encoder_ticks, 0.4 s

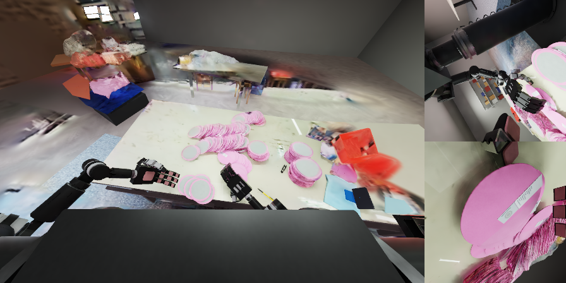R joints 102 -90 -96 -37 -41 -61 -6, 466 -156 28, 24 74 -63, 97 -11 24, 101, tips -32 88 165, 24 193 214, 20 220 190, 21 239 160. L joints 53 42 130 91 -73 -65 94, 424 277 242, 60 -80 6, 41 37 83, 117, tips -31 -93 163, 54 -218 211, 49 -243 185, 45 -260 152. Torso joints 17. Base. Camera 108 -2 932, 65 0 -76, 0 -100 0
3205,1024,954,1628,1584,1354,1984,101,-32,88,165,24,193,214,20,220,190,21,239,160,2653,2528,3526,3085,1216,1305,3113,117,-31,-93,163,54,-218,211,49,-243,185,45,-260,152,17,0,0,2048

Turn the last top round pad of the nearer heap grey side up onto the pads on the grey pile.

3235,1032,955,1652,1584,1351,1997,100,-32,88,165,24,194,214,20,220,190,22,240,160,2653,2528,3526,3085,1216,1305,3113,117,-31,-93,163,54,-218,211,49,-243,185,45,-260,152,17,0,0,2048
